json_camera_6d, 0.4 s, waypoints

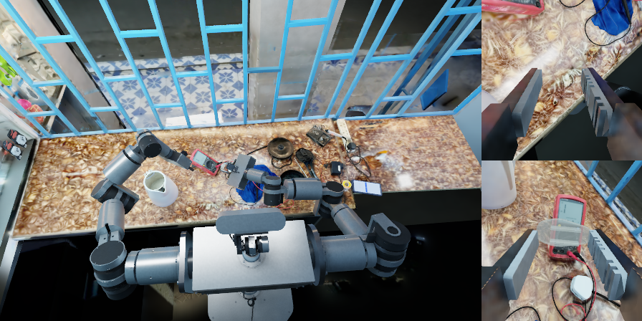R -74 32 1219, -69 -15 71, 38 -91 18, 33. L -240 37 1225, 43 44 79, 78 25 -57, 27. Camera 1332, -2 -47 -88
{"right": {"position": [-0.074, 0.032, 1.219], "rotation": [-0.618, -0.394, -0.680, 0.385, -0.906, 0.175], "gripper": 0.033}, "left": {"position": [-0.240, 0.037, 1.225], "rotation": [0.450, -0.863, 0.231, 0.780, 0.253, -0.572], "gripper": 0.027}}

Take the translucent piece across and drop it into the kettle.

{"right": {"position": [-0.074, 0.032, 1.219], "rotation": [-0.618, -0.404, -0.675, 0.390, -0.902, 0.183], "gripper": 0.022}, "left": {"position": [-0.101, 0.020, 1.203], "rotation": [0.383, -0.904, 0.188, 0.687, 0.143, -0.712], "gripper": 0.026}}
